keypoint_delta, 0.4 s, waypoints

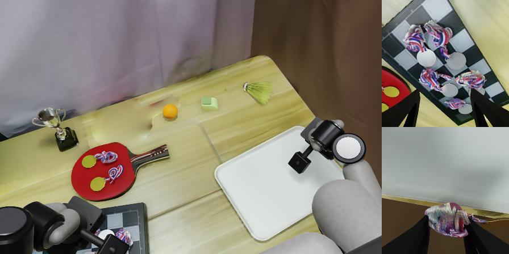R 379 790 451, 47 85 24, -59 10 80, 34. L -212 670 165, -1 100 0, -45 0 -89, 57. Camera 825, 0 84 54, 100 0 0

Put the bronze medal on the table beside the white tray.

R495499510501498487514500481 L500500499497501498503499505
